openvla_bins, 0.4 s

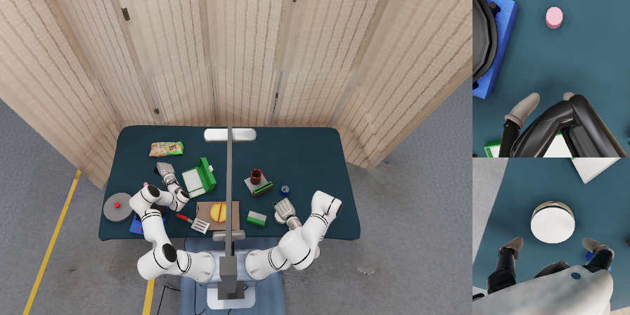R 246 291 1373, 24 34 91, -54 -73 42, 86, tips 13 77 140, 6 153 151, -8 78 94, -25 81 77, -43 76 77. L -401 111 1456, -13 49 86, -22 -86 45, 32, tips 20 94 119, 45 121 142, 34 76 79, 51 74 70, 61 80 51. Camera 1396, 1 -49 -87

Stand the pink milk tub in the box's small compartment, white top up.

128 128 128 128 128 128 228 128 128 128 128 128 128 128 128 128 128 128 128 128 128 128 61 142 136 113 87 166 128 129 126 131 128 133 129 128 128 128 128 128 128 128 128 128
